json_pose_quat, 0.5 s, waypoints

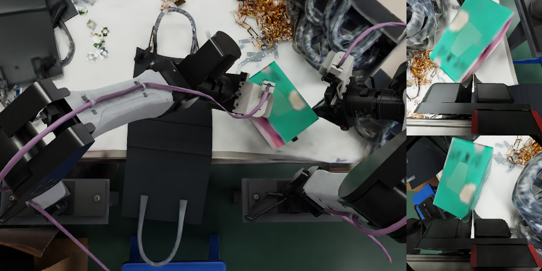R 184 -293 86, 24 68 -70, 84 -50 -20, 2. L 210 -135 66, -7 -77 -64, -95 25 -20, 2. Camera 5 -1 852, 16 -7 -99, -1 -100 7
{"right": {"position": [0.184, -0.293, 0.086], "rotation": [0.268, -0.818, -0.423, -0.282], "gripper": 0.002}, "left": {"position": [0.210, -0.135, 0.066], "rotation": [0.274, 0.517, -0.742, 0.328], "gripper": 0.002}}

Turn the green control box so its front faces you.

{"right": {"position": [0.148, -0.271, 0.084], "rotation": [0.295, -0.870, -0.275, -0.283]}, "left": {"position": [0.244, -0.163, 0.073], "rotation": [0.279, 0.484, -0.743, 0.369], "gripper": 0.003}}
